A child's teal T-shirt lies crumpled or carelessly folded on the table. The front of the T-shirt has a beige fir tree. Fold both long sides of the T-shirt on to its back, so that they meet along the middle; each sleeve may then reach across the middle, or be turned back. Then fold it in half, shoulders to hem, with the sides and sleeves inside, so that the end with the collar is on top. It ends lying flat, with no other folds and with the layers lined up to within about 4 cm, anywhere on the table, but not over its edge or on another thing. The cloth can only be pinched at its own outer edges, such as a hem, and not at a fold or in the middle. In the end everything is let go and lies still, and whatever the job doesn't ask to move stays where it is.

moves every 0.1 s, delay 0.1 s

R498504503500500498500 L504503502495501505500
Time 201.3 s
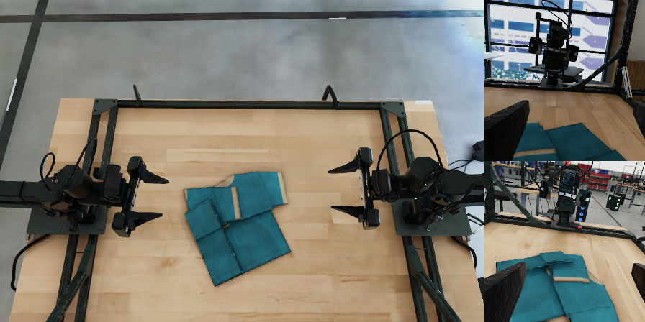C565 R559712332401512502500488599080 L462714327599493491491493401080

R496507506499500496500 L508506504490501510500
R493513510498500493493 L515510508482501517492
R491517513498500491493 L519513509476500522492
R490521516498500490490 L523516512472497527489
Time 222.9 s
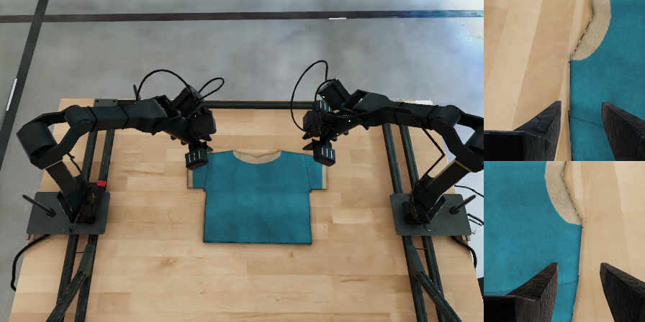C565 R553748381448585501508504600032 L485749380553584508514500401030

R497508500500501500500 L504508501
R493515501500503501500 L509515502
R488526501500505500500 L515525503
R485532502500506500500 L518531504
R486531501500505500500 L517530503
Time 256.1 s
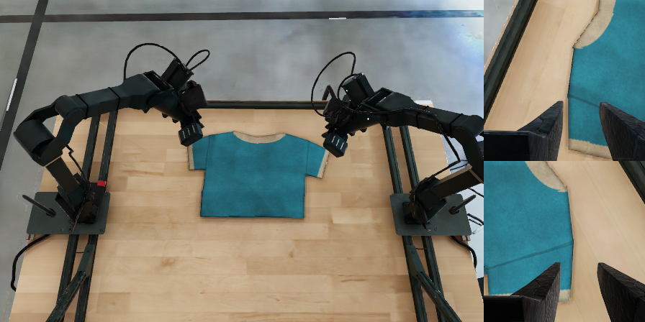C565 R570747388452584523546502589027 L474743393553583516530499404030

R510508494504504507505 L479517496503500493500
R504504497502502504500 L490508498502500496500
L496503499
R499497500
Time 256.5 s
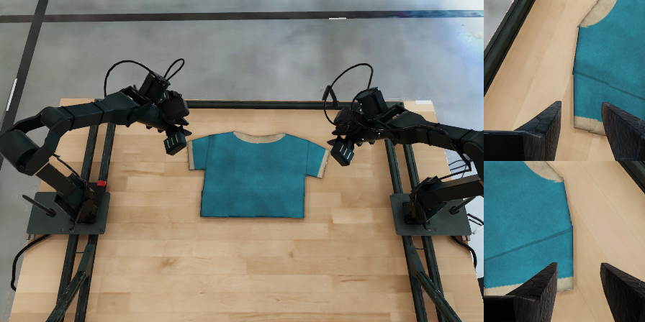C565 R573749386448581528550502587032 L469747392559579518530500405030

R499498500
R499498500
R499498500
hold
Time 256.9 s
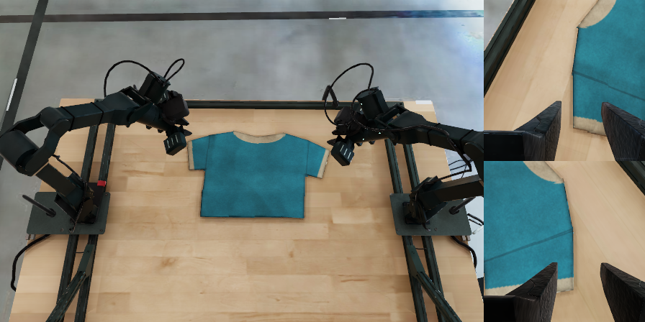C565 R573749386448580528550502587032 L469747392558579518530500405030

hold
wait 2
R497507501 L504508500
R493514502 L508515501
R489526502 L513526502
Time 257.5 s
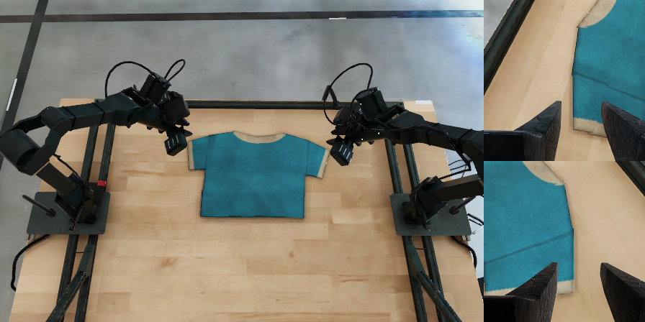C565 R572750386447580528549502587032 L469749392559579518530500404030

R486532503 L515533503
R487530504 L514532503
R490525504 L512526503
R494518502 L508518502
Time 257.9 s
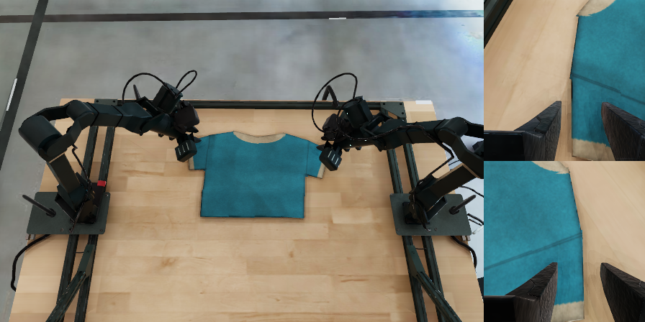C565 R567761387447580528549502587032 L475760393559579518529500404030

R496512502 L505513501
R498506501500501500468 L502506501500500501469
R500503500500501500468 L501502500500500501469
R501503499499500499480 L500502500499500500481
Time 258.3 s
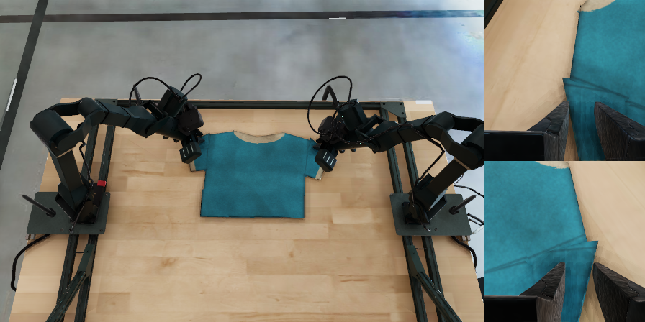C565 R565764388446579529549502587016 L477764394559579518529500404016

R502504498499500499489 L499502499499500500489
R502503499499500499489 L499503500500500501489
R502503498499500499489 L499502500500500501489
R501502499 L499502499
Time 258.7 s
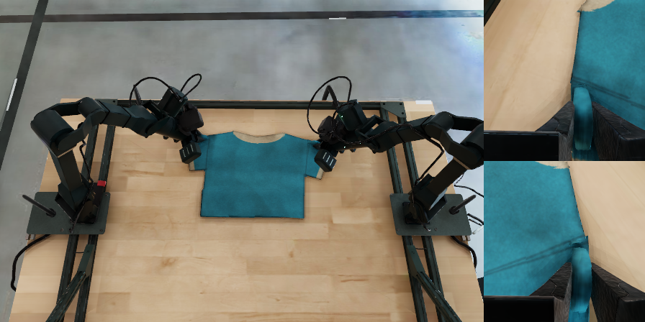C565 R565764388446580528550502587012 L477764394559579518529500404012

R501502499
R501502499
R502502499
R501502499
hold
R501502499
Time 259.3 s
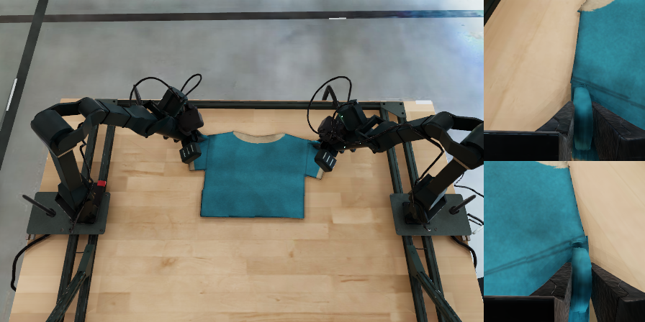C565 R565764388446579528550502587012 L477764394559579518529500404012

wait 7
R501495499 L500495499
R501489498 L500489498
R500478493501497503490 L499477493501501496490
R498469490502493506490 L500468488501502493490
R498461482503488511490 L500460476502504488490
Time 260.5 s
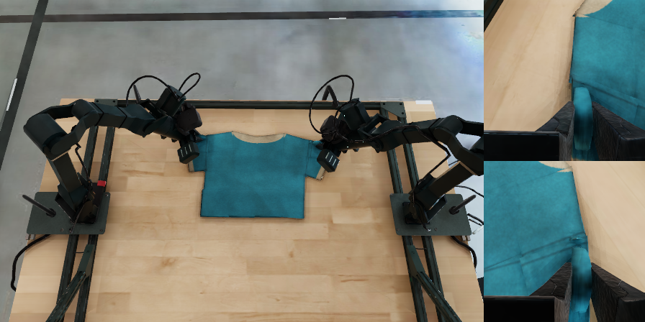C565 R566758385444579526546504589012 L476758391561577517528499404012

R498458475504484514490 L498459467502504485490
R498457469504483515490 L496457462502505485490
R498455467505484515490 L497454461502506486490
R499453464504487511490 L497452461503507489490
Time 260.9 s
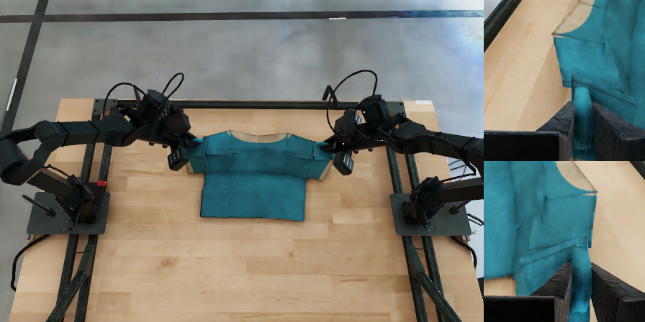C565 R565742374425565515525507596012 L475741377575564515522497403011

R499451463503489508490 L497452461502508492490
R499451462502492505490 L497451460502508495490
R499450461502493505490 L498450460502508495490
R498452460502493504490 L497452459502506496490
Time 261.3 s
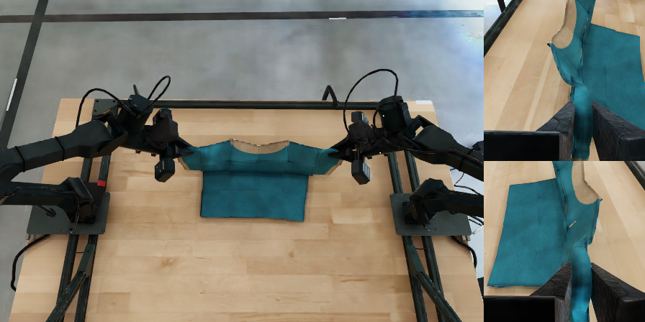C565 R565723360419558507513506599012 L474723361582557507510498401011

R499454458502494504490 L497454458501505496490
R499458455502496503490 L497457455501504497490
R499460453501497502490 L497460453501504498490
R499461452 L496461451501503498490
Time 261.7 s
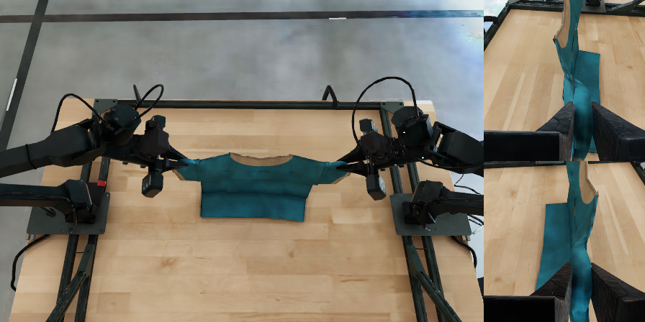C565 R564707342418557503505503600012 L474707343583555503504499400011

R499462451501498501490 L496461451501502498490
R500463451 L496462451500502499490
R500463451500498501490 L496463451500502499490
R499465450 L497465451
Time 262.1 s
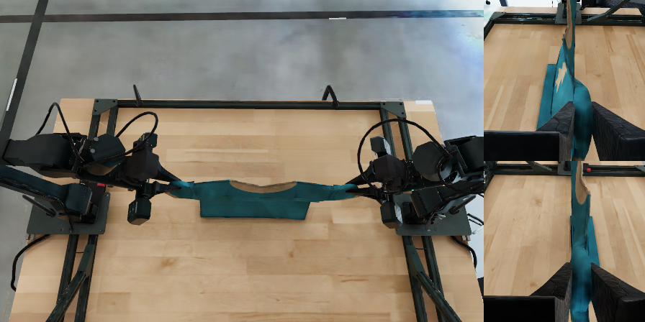C565 R563695324418557502502499600012 L473694325584555501501501400011

R499468451 L497467451
R499470451 L496470451
R499471451 L496471451
R499472451 L497472451
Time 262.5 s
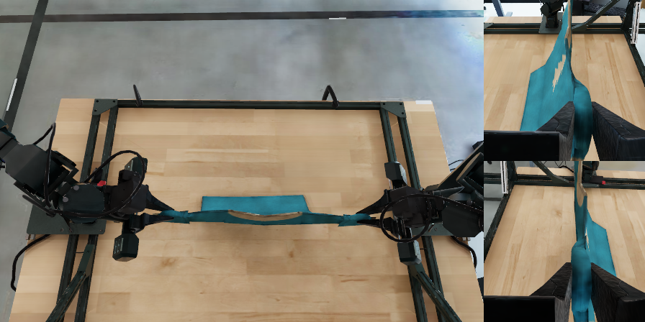C565 R563683304417556502501497600012 L472682305584554501500503400011

R499473450 L497472452
R499474453498499501490 L497473453
R500475455 L497474455499501498490
R500476459497499501490 L498478459499500497490
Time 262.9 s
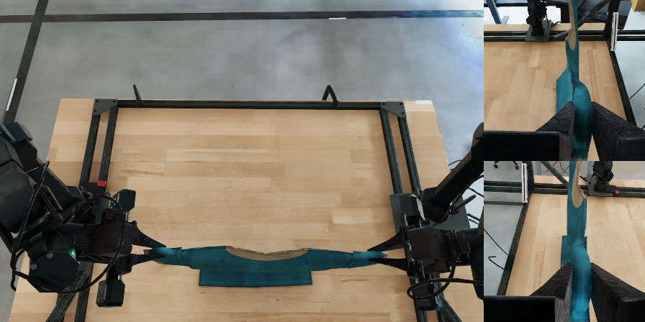C565 R563674284416555502500497600012 L471673285585553502500503400011

R500478463496499501490 L498479463499500497490
R499481467495499500490 L498481467499500497490
R500482469495499500490 L498482469499500497490
R500486477496499500490 L499486477
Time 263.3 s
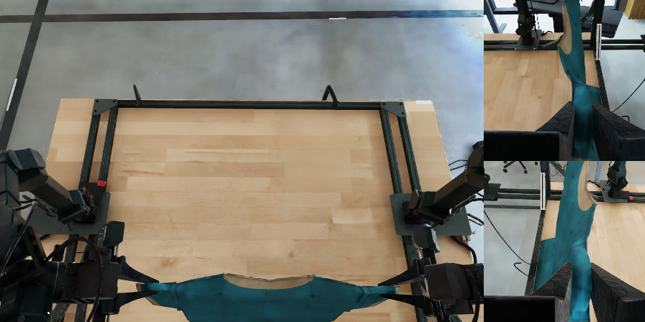C565 R562666269416554499499500600012 L471666270586550502500504400011

R501489484 L499489484499500498490
R500493492 L499494493
R501497497 L499496499
L500498501
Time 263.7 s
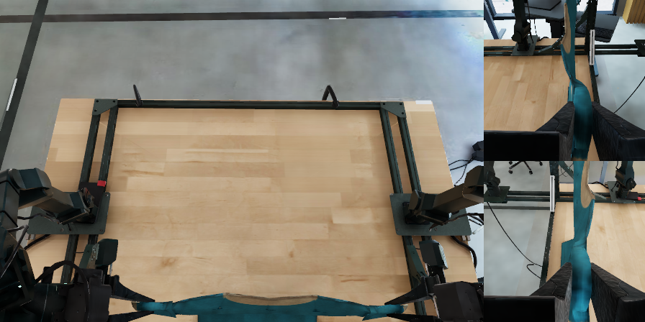C565 R563664263416555497498502600012 L471663264587549502500504400011

R500498501 L500498501
R500497501 L499498501
R500497501 L499498500
hold
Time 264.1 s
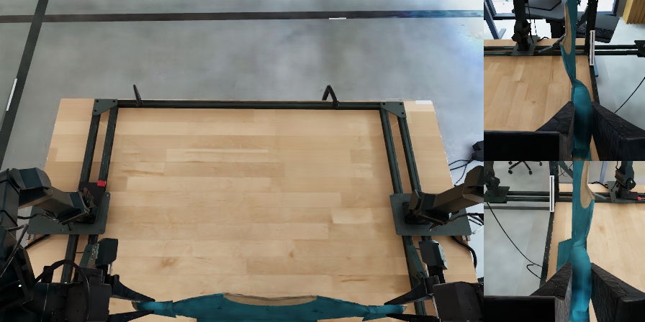C565 R563663263416555497498502600012 L471663264588548502500504400011

hold
hold
hold
hold
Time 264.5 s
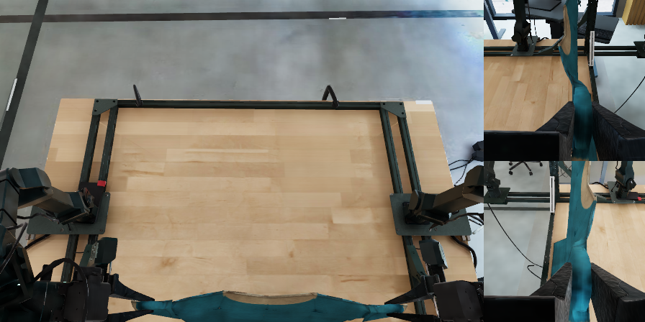C565 R563663263416554497498502600012 L471662264588548501500503400011

hold
hold
hold
hold
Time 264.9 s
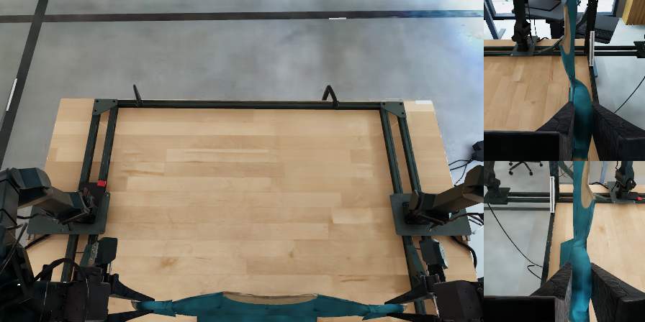C565 R563663263416554497498503600012 L471662264588548501500503400011

hold
hold
hold
hold
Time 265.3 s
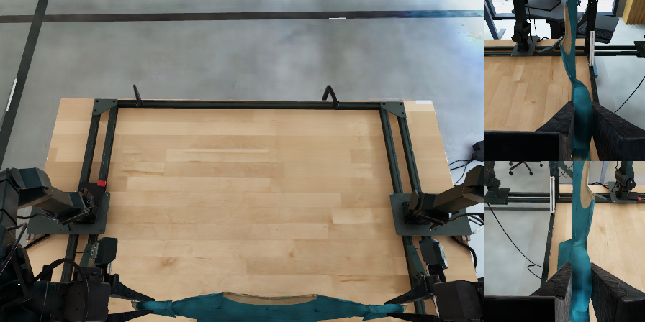C565 R563663263416554497498503600012 L471662264588548502500503400011

hold
hold
hold
hold
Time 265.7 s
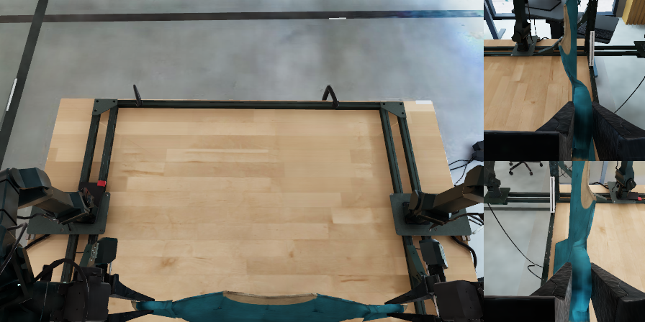C565 R563663263416554497498503600012 L471662264588548502500503400011

hold
hold
hold
hold
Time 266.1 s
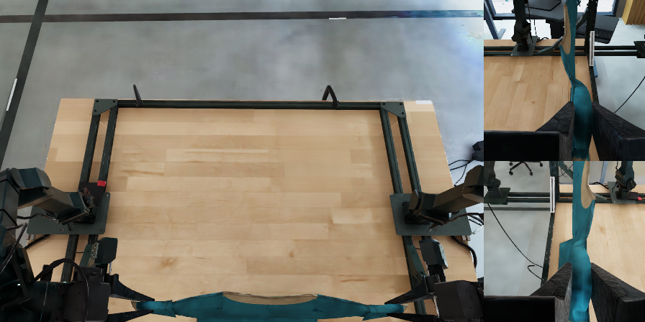C565 R563663263416554497498503600012 L471662264588548501500503400011

hold
hold
hold
hold
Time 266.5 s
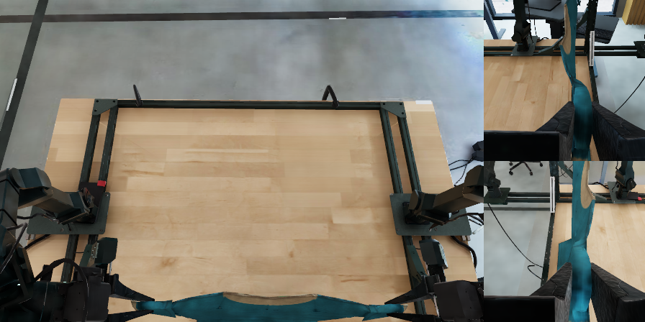C565 R563663263416554497498503600012 L471662264588548501500503400011

hold
hold
hold
hold
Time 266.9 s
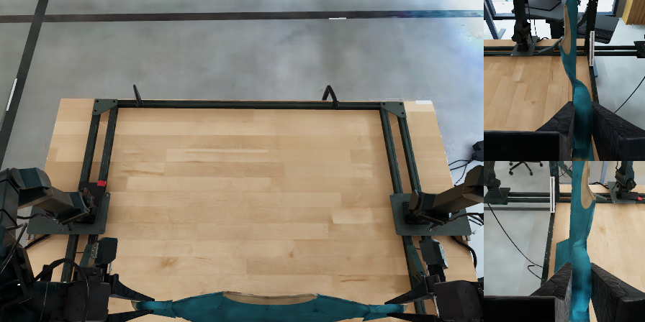C565 R563663263416554497498503600012 L471662264588548501500503400011

hold
hold
hold
hold
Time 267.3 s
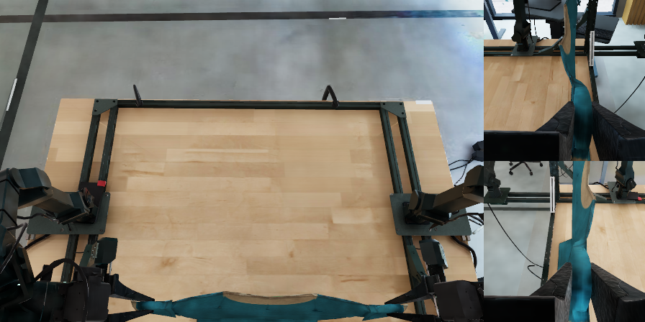C565 R563663263416554497498503600012 L471662264588548501500503400011

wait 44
R500508502503502500490 L501507502500500503490
R500516503507503500490 L501513504500500506490
R499519508506502500490 L501518508500500505490
R499519512 L500518512
R499519517 L501518518
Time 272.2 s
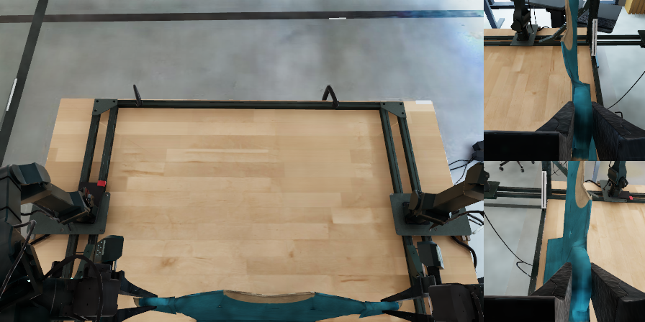C565 R563670266416554502501497600012 L471669267585553502500503400012

R500518520 L500518521
R500519526 L500519526
R500520530 L500519529
R499522534 L500520534
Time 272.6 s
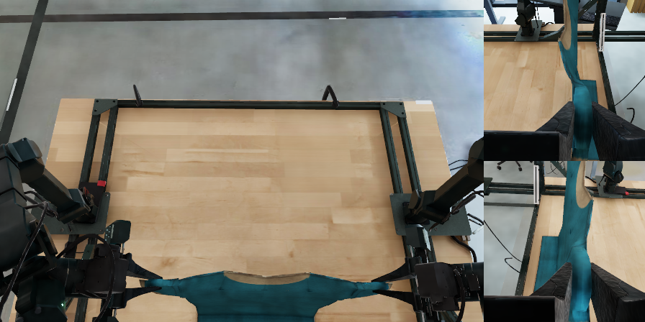C565 R562676275416554502501497600012 L471675276585553501500503400012

R499523536 L501522537
R500524537 L501523538
R500525537 L500524537
R500527537500501500490 L500527537
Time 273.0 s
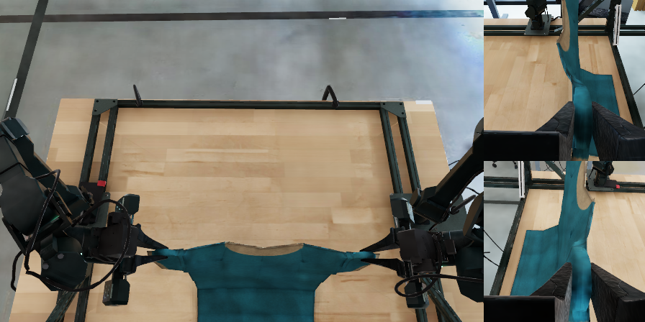C565 R562685290416555502501497600012 L471684291585553501500502400012

R499529537 L500528537500499500490
R499530537 L501529537500498500490
R499531537500502500490 L500530537
R499532537 L500531538499499500490
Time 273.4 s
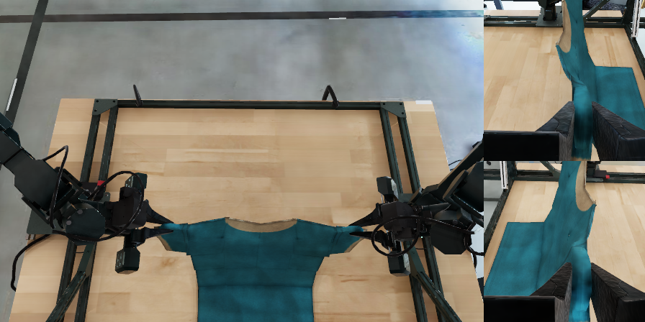C565 R562696305416555503502498600012 L471695306584554503502502400012

R499533537 L501532538499499500490
R499533538500501499490 L501533537500499500490
R500533538 L500534538500498500490
R500534538500502499490 L500533539
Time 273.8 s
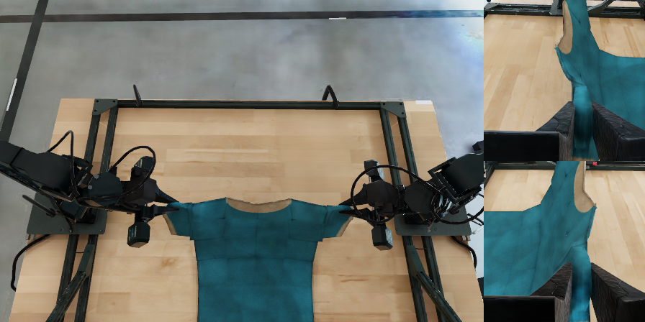C565 R562709320417556504505499600012 L471708321584554504504501400012

R500535538499502500490 L500534538500498500490
R499534539500502500490 L501533538500498500490
R499534539499503499490 L501533538499497501490
R499534538 L500534539499497501490
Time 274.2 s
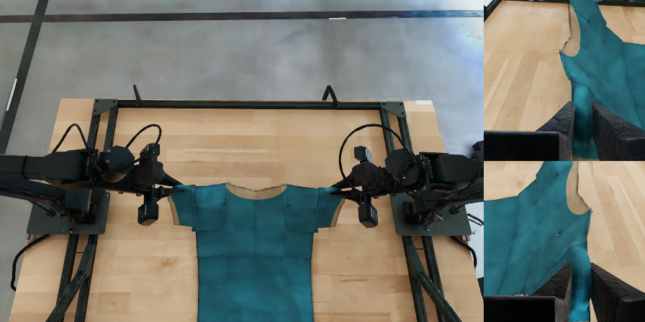C565 R561724338418556506509502600012 L471723339584555507508499400012

R500535539499502499490 L500534539499498501490
R500535539499503499490 L500535540499497501490
R499534538499504499490 L500534539499496501490
R499533538499506498490 L501533538499494502490
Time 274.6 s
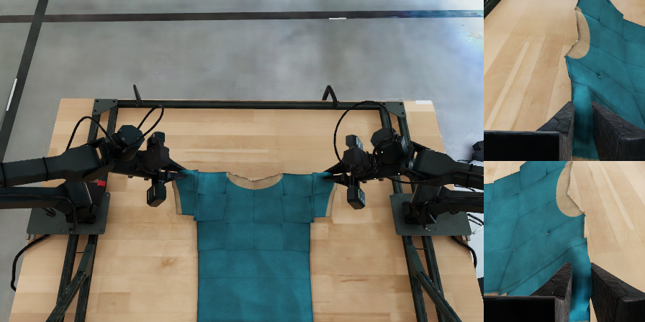C565 R561736352418557508513505599012 L470735353583556508512497401012

R499532537499507496490 L500532537499493504490
R500532537499507495490 L500531536499493505490
R499531536499507495490 L500531536499493505490
R499527534498507493490 L501527534499493507490
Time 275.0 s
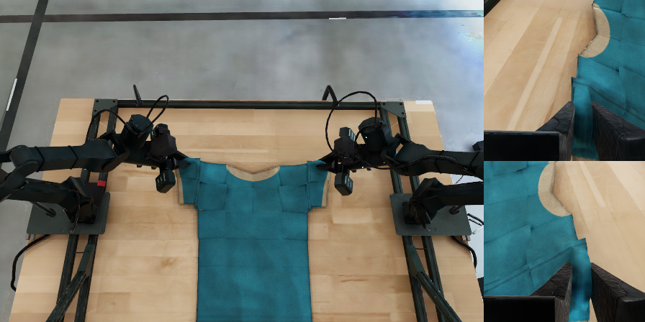C565 R561750368423562515524505597012 L470749369577561516523497403011

R499523531498507492490 L501523531498493508490
R500521530498507490490 L501520530498494510490
R500520530498506489490 L500519530498494511490
R499514529498504490490 L501514528499496509490
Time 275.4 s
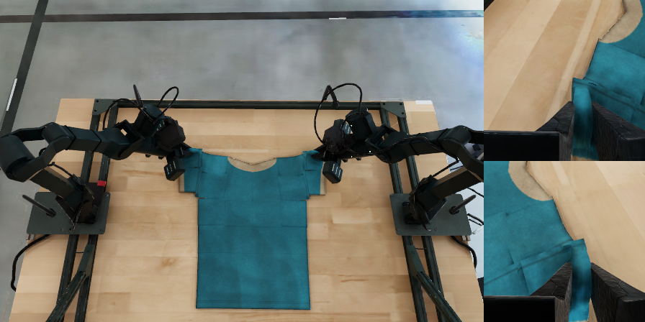C565 R560759379433572520533505594012 L470758381567571520531498405011

R500511527498502492490 L500511527499497508490
R500506520499501494490 L499506522499499506490
R501505515499501496490 L500504516499499504490
R500503507 L500502508
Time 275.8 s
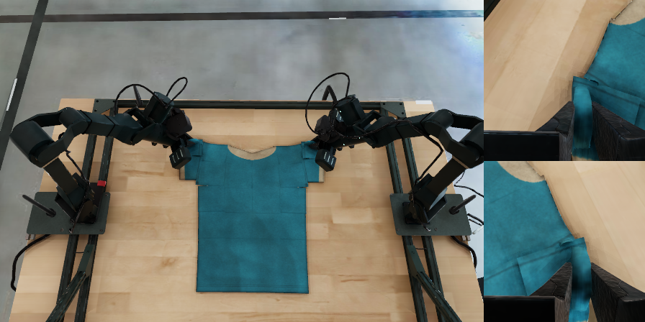C565 R560762388441578519535503594012 L470761390560577521534499406011

R500501503 L500501502
hold
hold
hold
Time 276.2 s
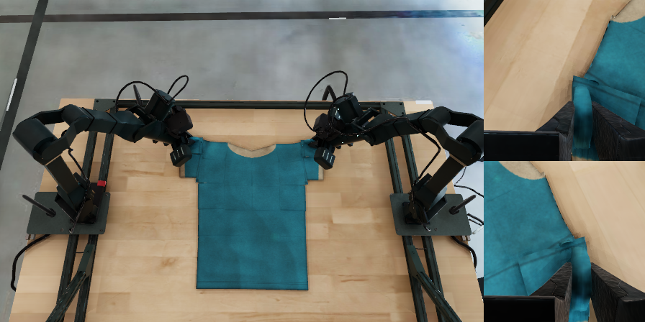C565 R560762389441578519536504593012 L470762390560577521534499406011

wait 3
R500500500500500500517 L499500500500500500516
R500499500500499500517 L499500500500500500516
R500499500500500500514 L500499500500500500513
hold
R504492498 L497491499501501501500
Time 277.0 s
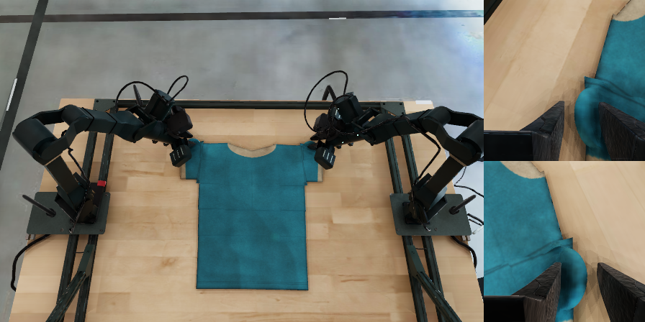C565 R560762389441578519535504593027 L470762390560577521534499406026

R507484495498501499500 L494483496502502502500
R507476490493504497500 L494475490507507506500
R506472487488507496500 L494473484511512509500
R500475481482512494500 L501474477517520515500
